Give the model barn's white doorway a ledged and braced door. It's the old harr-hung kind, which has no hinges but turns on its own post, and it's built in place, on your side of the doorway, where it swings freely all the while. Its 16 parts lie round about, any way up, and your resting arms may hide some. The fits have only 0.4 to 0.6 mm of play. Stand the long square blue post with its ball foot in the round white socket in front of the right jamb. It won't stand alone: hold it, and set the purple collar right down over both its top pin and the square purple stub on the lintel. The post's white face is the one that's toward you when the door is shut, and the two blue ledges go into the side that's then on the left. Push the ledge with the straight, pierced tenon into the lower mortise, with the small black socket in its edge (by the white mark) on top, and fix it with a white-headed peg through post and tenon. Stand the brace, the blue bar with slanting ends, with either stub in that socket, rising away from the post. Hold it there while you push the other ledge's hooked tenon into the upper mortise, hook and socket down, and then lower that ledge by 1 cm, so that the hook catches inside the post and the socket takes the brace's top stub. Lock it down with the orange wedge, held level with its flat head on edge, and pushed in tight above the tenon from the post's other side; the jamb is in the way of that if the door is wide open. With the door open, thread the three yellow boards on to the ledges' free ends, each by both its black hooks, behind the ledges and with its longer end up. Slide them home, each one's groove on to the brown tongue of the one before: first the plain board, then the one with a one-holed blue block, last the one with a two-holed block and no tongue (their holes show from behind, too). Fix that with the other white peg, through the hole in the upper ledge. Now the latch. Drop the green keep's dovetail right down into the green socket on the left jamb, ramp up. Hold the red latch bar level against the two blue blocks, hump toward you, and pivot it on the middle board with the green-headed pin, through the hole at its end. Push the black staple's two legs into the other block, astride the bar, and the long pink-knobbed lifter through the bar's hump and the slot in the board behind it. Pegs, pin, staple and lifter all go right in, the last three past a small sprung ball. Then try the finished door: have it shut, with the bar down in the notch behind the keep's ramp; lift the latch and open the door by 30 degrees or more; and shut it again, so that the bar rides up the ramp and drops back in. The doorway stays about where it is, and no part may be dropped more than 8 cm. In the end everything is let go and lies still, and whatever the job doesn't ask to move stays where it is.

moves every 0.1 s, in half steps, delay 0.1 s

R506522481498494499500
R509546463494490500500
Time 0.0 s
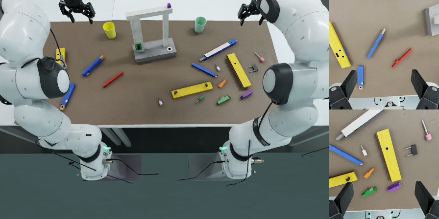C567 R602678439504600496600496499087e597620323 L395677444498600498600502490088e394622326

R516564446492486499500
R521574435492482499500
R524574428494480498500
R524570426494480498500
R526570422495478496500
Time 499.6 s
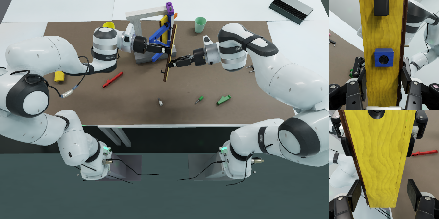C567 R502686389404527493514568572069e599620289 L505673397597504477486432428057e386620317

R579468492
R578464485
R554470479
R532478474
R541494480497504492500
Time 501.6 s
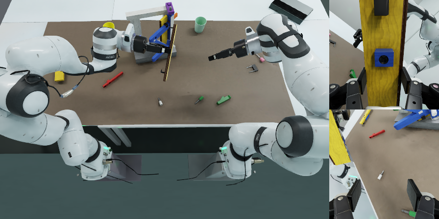C567 R554692402418557507549563560069e598622282 L505672397597504477486432428057e386620317

R563502511494512484500
R568506513492512482500
R581510519491514479500
R562506517492510484500
R566510523492512484500
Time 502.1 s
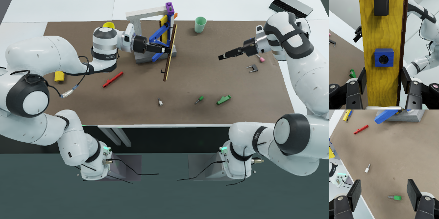C567 R568694404425566511560559555069e597622283 L505672397597504477486432428057e386620317

R571514527491512481500
R582518532490514478500
R565512527492510484500
R566512529492510484500
R572516530492512482500
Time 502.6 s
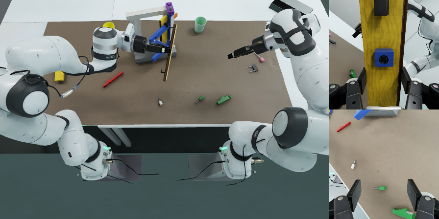C567 R581697408434574513569554549069e596621286 L505672397597504477486432428057e386620317

R584518533492514477500
R565512527492512482500
R566512528492512482500
R573512528492514482500
R584516533491514479500
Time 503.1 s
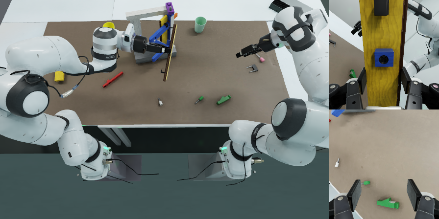C567 R594700412443581515577547543069e596620291 L505672397597504477486432428057e386620317

R565512525492512484500
R566512528492512482500
R572514530493514480500
R584516533492516477500
R565510527494512484500
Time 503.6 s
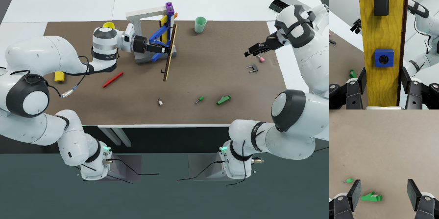C567 R610704416456588516586537535069e597619297 L505672397597504477486432428057e386620317

R568512528492512484500
R574514531492514482500
R586516533492516477500
R566512528494512482500
R568512528494512482500
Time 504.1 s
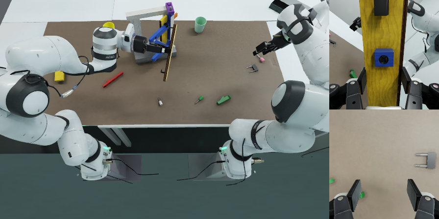C567 R624707420467593515592528527069e598618303 L505672397597504477486432428057e386620317

R574512531493514480500
R586514533492516477500
R566510529494512482500
R569512531494512482500
R576514531492514482500
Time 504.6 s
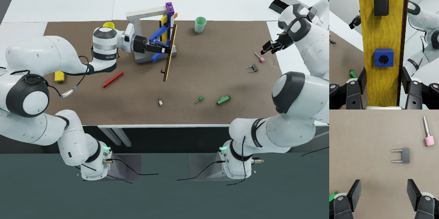C567 R637710424479597514596518521069e601619310 L505672397597504477486432428057e386620317

R584514533493516480500
R568510530494514482500
R561508530495512485500
R552506526495512485500
R549504523497510486500
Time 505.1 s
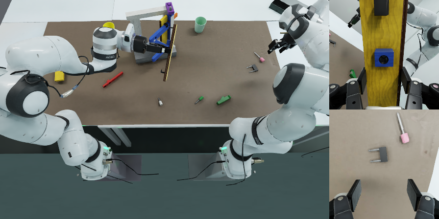C567 R650713428490599511599509514069e603619317 L505672397597504477486432428057e386620317

R544502520498510488500
R536500517498508490500
R531498515498508490500
R526498515499508493500
R524498514499508493500
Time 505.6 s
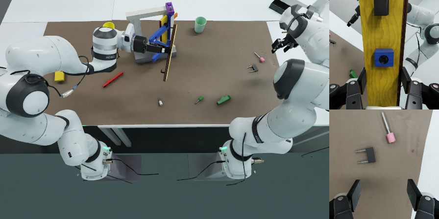C567 R656715430495599510599504511069e605620320 L505672397597504477486432428057e386620317

R524498514499508493500
R525498513499506493500
R521498513500506494500
R515496511500506496500
R510496508500504496500
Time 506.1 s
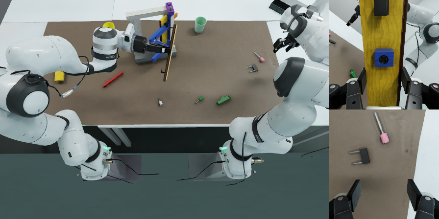C567 R659715431497599510600502509069e605620322 L505672397597504477486432428057e386620317

R507494509
R505494509
R503494508
R501496507
R500498506
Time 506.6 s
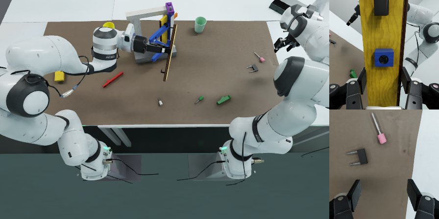C567 R660715431498600510600501508069e606621322 L505672397597504477486432428057e386620317

R498500504
hold
hold
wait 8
L500518474502512512490
L500534448503522523490
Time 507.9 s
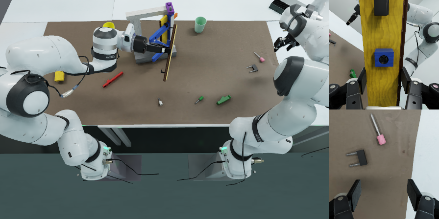C567 R660715432499600509600500508069e606621323 L505673396597506476486432428057e386620317

L500528452502520520490
L502530442504524521490
L503536430504530526490
L502528442505524519490
L501532440503526523490
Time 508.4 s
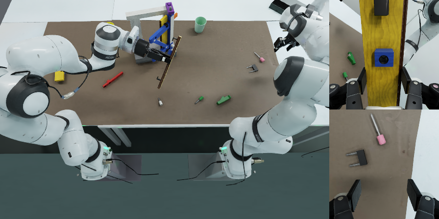C567 R660715432499600509600500508069e606621323 L504680387591520463486432428057e386620317

L500540433506530528490
L492550425506536533490
L488554424507536535490
L480560429506536537490
L471562434505536539490
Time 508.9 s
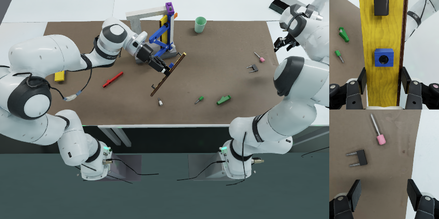C567 R660715432499600509600500508069e606621323 L502690373573541446486432428057e389620317

L463564437505536539490
L459564442505536539490
L453564446505536539490
L452564450505536539490
L447560456505536541490
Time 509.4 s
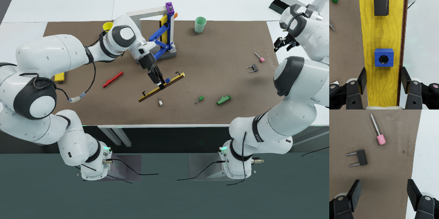C567 R660715432499600509600500508069e606621323 L493702363546560435488432428057e393620318

L443558459507534542490
L438554468507534542490
L434550472507534542490
L429546477507534542490
L425544482508534542490
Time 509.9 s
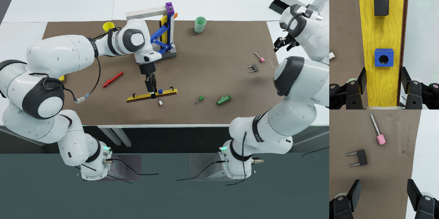C567 R660715432499600509600500508069e606621323 L481713358514573433491433426057e398620319

L426542486508534542490
L426538491508534542490
L427534498510532543490
L427530504510532543490
L426524512510532543490
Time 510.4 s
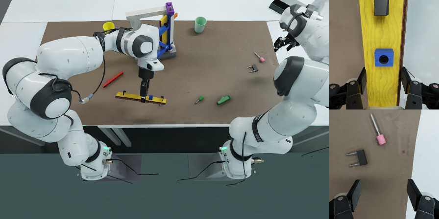C567 R660715432499600509600500508069e606621323 L466721358480578440494438422057e404621320

L426520517512532544490
L427516524513532542490
L429514525513532542490
L433510531513532542490
L436506534515532543490
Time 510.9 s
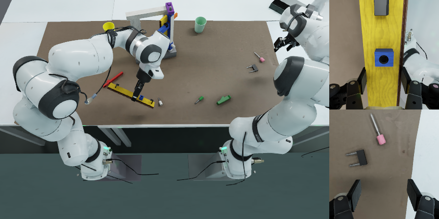C567 R660715432499600509600500508069e606621323 L452724364450575456493446416057e409622321

L444502542517532542490
L449498546517532542490
L453494550517532542490
L456492553518532540490
L464490556520532541490
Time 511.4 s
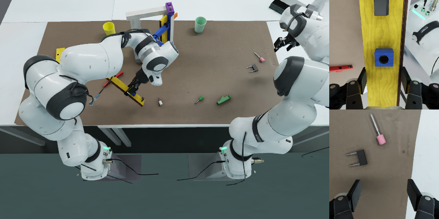C567 R660715432499600509600500508069e606621323 L443724376426564480488457410057e415623322

L469488559521532539490
L477486560523532540490
L485484561523532538490
L495482563524532536490
L502482564525532534490
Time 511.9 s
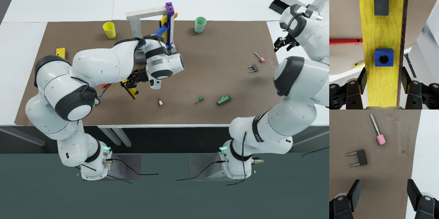C567 R660715432499600509600500508069e606621323 L440721388414550505477470407057e420625322

L510480565527532533490
L516482565527532533490
L525486565528534531490
L532488563529534529490
L544492561529534525490
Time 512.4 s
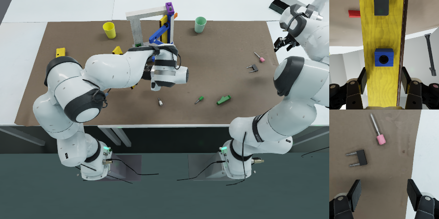C567 R660715432499600509600500508069e606621323 L443716402411530533461484409057e426628322

L553496561529536523490
L560498559530536521490
L562500558530536521490
L557504556525528519490
L550508551517520516490
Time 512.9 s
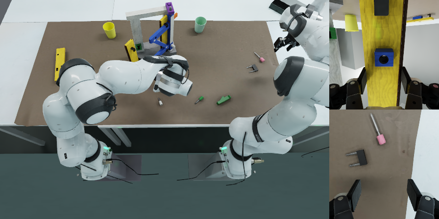C567 R660715432499600509600500508069e606621323 L456713416420508560440500420057e434632323

L541510547510512513490
L528510538505508509490
L520510534501504507490
L511510531500500506490
L506510528498500506490
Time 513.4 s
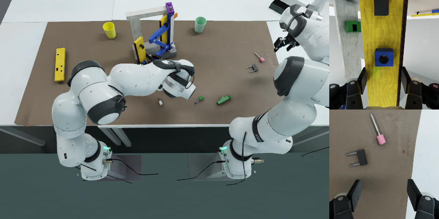C567 R660715432499600509600500508069e606621323 L464713422425501566434503425057e440636324

L503512529495498507490
L499514528495498507490
L499514528492498508490
L500514526492498508490
L498512525492498508490
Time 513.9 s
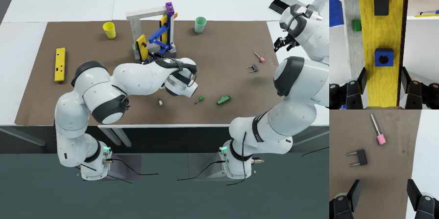C567 R660715432499600509600500508069e606621323 L466713425425501566434506425057e442638325

L496512520492498510490
L493512517492498510490
L490512513492498510490
L488512512492498510490
L486512512492498510490
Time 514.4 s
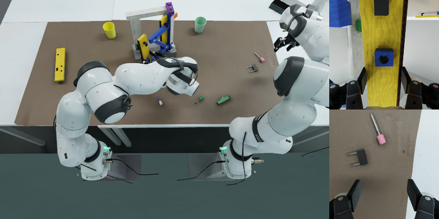C567 R660715432499600509600500508069e606621323 L468713426425501566435506425057e443639326

L485512511492498510490
L487510510492500508490
L493508506493500506490
L497504501
hold
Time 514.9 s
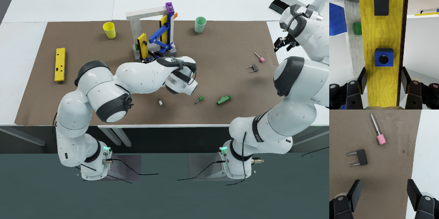C567 R660715432499600509600500508069e606621323 L466714428424500565435501424057e444640327

L502500496
L502500496
L502498496
hold
hold
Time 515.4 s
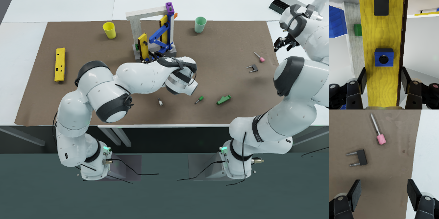C567 R660715432499600509600500508069e606621323 L466715428424500565435500424057e444640327

L496498498
L496498498
L496498498
L496498498
L496498498
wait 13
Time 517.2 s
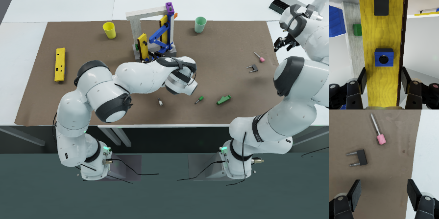C567 R660715432499600509600500508069e606621323 L466714428424500565435500424057e443640327

hold
L501502507
L501506513
L505506519
L512506524
L513506521
L519506521
L525506523
L527506524
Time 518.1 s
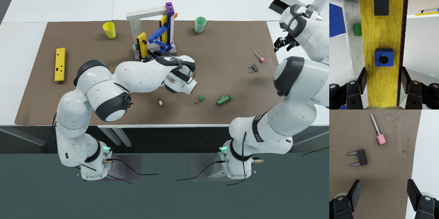C567 R660715432499600509600500508069e606621323 L465714429424501565435500424057e443640328

L528508522
L530510521
L531510519
L533512520
L529512519
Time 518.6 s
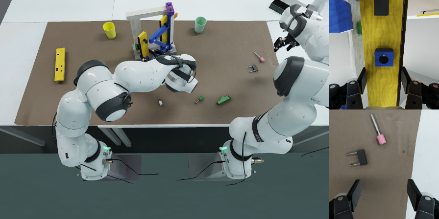C567 R660715432499600509600500508069e606621323 L467713430425502566434501425057e443640328

L525514517
L521514517
L519512517
L519512517
L520512515
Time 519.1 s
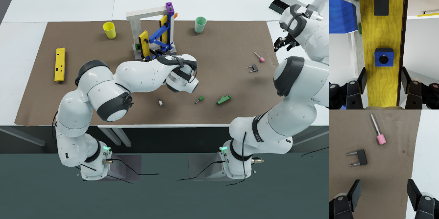C567 R660715432499600509600500508069e606621323 L468714431425501566434501425057e445641328

L518510514
L515508511
L508504506
hold
L497494497
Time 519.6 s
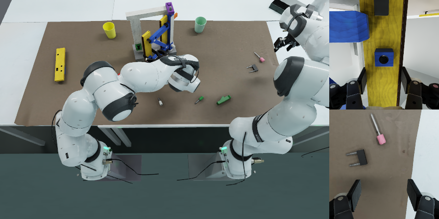C567 R660715432499600509600500508069e606621323 L471716433425500566434500425057e447644330

L496494494
L494494493
L494496493
L494496493
L494498493
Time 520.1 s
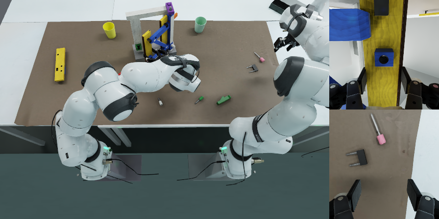C567 R660715432499600509600500508069e606621323 L471715433424500565435500424057e447644330

L496498494
L496498494
L496498494
L496500494
L496500494
L495502496
L497502497
L497502497
hold
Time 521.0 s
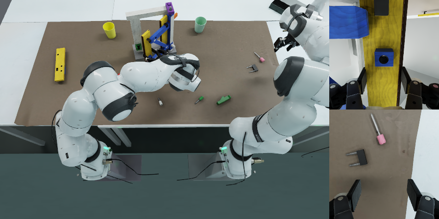C567 R660715432499600509600500508069e606621323 L470715433424501565435500424057e447644330

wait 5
L504500506
L505502509
L509502510
L512502514
L515502517
L516502520
L519500521
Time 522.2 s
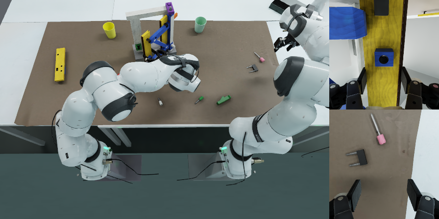C567 R660715432499600509600500508069e606621323 L470715432424501565435500424057e447643329

L521500522
L522500524
L524502525
L523504527
L525506528
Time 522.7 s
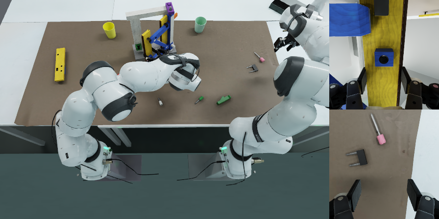C567 R660715432499600509600500508069e606621323 L471714433424502565435500424057e447643329

L523508527
L520510526
L518510525
L519512523
L519512523
L519510523
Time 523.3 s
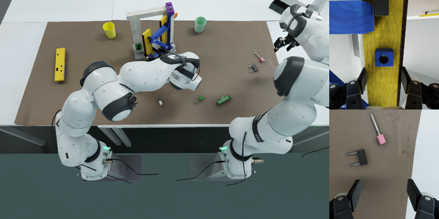C567 R660715432499600509600500508069e606621323 L472714434424502565435500424057e447644330

L517510522
L512506518
L508502512
L507498505
hold
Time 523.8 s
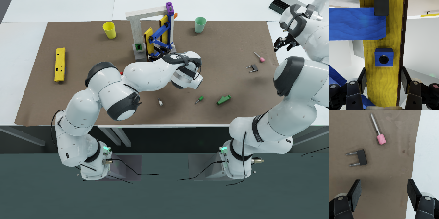C567 R660715432499600509600500508069e606621323 L474715437424501565435500424057e450647331

hold
L500498496
L500498496
L500498496
L500498496
L500498496
L499498497
L497498497
L496498498
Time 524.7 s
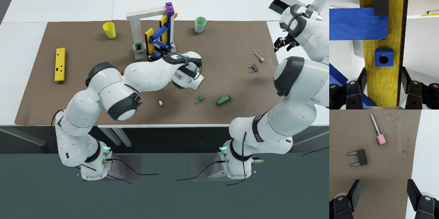C567 R660715432499600509600500508069e606621323 L475715437424500565435500424057e450647331

L496498498
L496500498
L498500499
L498500499500500500514
L498500499500500500507
L498500499500500500507
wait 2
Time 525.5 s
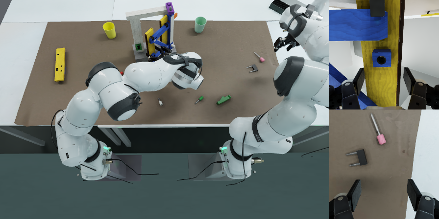C567 R660715432499600509600500508069e606621323 L475715436424500565435500424064e450647331

hold
hold
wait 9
L521502481
L541502463
L561500447
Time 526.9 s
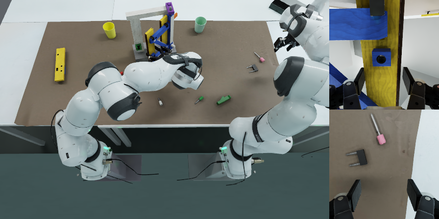C567 R660715432499600509600500508069e606621323 L476715435425501566434499425064e450647331

L573498439
L558500455
L538506472501494498500
L504470474499490497500
L483430469498488495500
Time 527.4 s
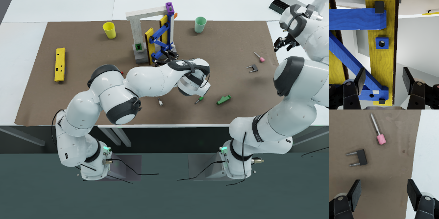C567 R660715432499600509600500508069e606621323 L484712428427499568432501427064e450646328

L472400458499484482500
L467380449497480471500
L469402450495478459500
L473430456494476452500
L480460466495474450500
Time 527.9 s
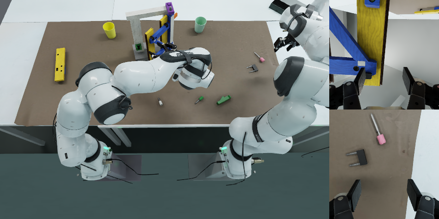C567 R660715432499600509600500508069e606621323 L480694423421507561440511421064e443639325

L487480473498472447500
L493490480500470448495
L497492481501470446495
L501490483501470446491
L503486482501470446500
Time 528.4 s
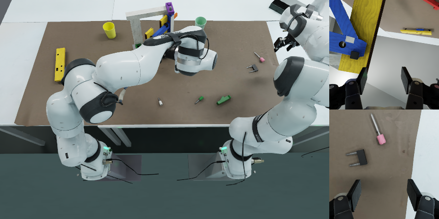C567 R660715432499600509600500508069e606621323 L476686419419531550457528414059e435633324

L505484483500470444491
L505482483500470444494
L507482483500472442488
L509484484500472442493
L510484482500474442490
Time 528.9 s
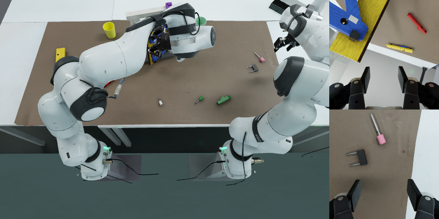C567 R660715432499600510600500508069e606621323 L473680416427557537486540410044e427629324

L511482483500474442500
L511482483501474444493
L511482483500472444500
L511482483500472444494
L511482483500474444500
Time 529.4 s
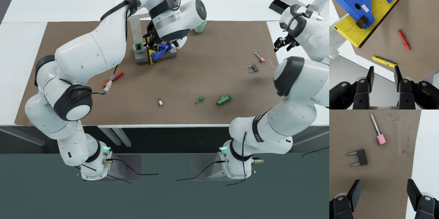C567 R660715432499600510600500508069e606621323 L472675414441575530510543410036e418625322

L510482482500474442500
L508482480500474442500
L507484479500474444500
L506484476500474444500
L507488479500474444500
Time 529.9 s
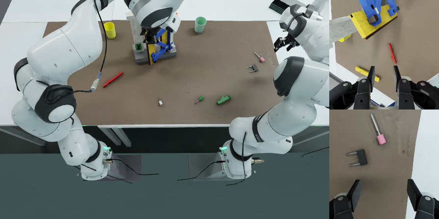C567 R660715432499600510600500508069e606621323 L471668412466591525540538416034e405621318

L508490482500474442500
L509496489500474442500
L510502496499474441500
L512510503498474443500
L513514510498474443500
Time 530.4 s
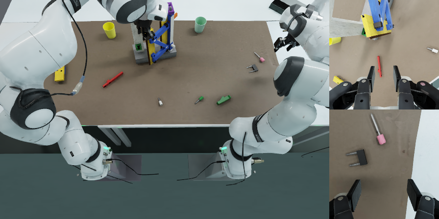C567 R660715432499600510600500508069e606621323 L471665412490596525560526424034e394619313

L516526535498474443500
L518532551499476445500
L516528546496482457500
L515526543495488470500
L519520538496492479500
